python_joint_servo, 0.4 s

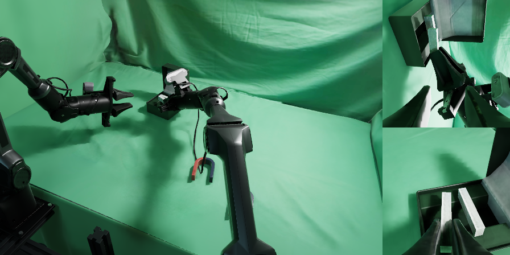R joints 30 154 -132 70 37 -84, 516 151 64, 33 83 -45, 93 -38 -2, 10. L joints 5 95 -28 37 -53 -104, 391 226 116, 87 -42 -25, 22 -12 97, 30. Camera -304 -330 655, 72 35 -60, 44 -90 1
right.servo_j([0.520, 2.683, -2.311, 1.215, 0.641, -1.463])
right.gripper.move(0.010)
left.servo_j([0.086, 1.654, -0.496, 0.650, -0.927, -1.809])
left.gripper.move(0.030)

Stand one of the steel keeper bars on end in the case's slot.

right.servo_j([0.533, 2.491, -2.026, 1.430, 0.887, -1.580])
right.gripper.move(0.000)
left.servo_j([0.087, 1.702, -0.554, 0.660, -0.926, -1.829])
